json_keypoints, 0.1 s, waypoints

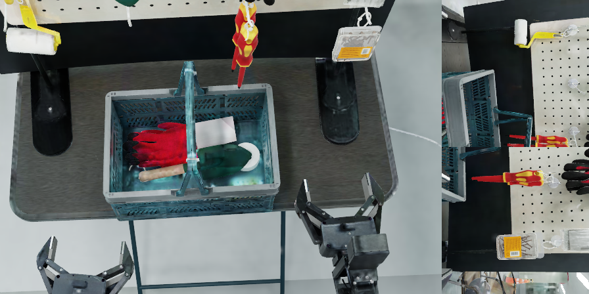R 452 -186 236, 100 6 -5, 6 -100 -2, 91. L 397 206 172, 99 -11 -4, -11 -99 -6, 107. Camera 142 7 1190, 36 -2 -93, -5 -100 0
{"right": {"points": [332.8, -193.5, 242.6, 448.8, -130.4, 237.4, 455.9, -241.0, 235.6]}, "left": {"points": [277.9, 219.5, 177.2, 389.9, 143.4, 168.5, 404.2, 269.0, 175.8]}}

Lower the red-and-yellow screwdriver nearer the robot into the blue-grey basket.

{"right": {"points": [353.7, -157.2, 277.3, 469.4, -99.7, 273.6, 476.9, -195.7, 270.8]}}
